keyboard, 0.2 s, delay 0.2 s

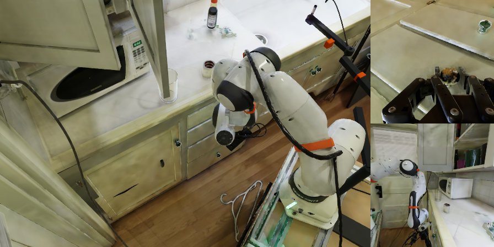R 217 1305 813, 16 72 68, -70 57 -43, 32. Camera 1011, 0 85 52, 100 0 0

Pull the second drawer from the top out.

> d23 r1 s38 k3 e2 l2 x32
